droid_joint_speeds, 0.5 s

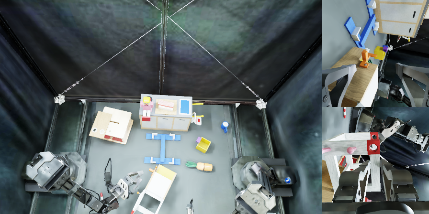R joints 45 32 17 76 -79 31, -195 14 156, 44 90 -1, -31 16 94, 16. L joints -36 13 43 84 69 120, -24 88 113, 69 -64 -33, 31 -16 94, 64. Camera -214 14 1245, 44 -1 -90, 2 -100 2

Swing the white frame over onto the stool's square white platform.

[-0.04, -0.21, 0.20, -0.02, 0.03, 0.68, 0.86, 0.00, 0.00, 0.00, 0.00, 0.00, 0.00, 0.00]
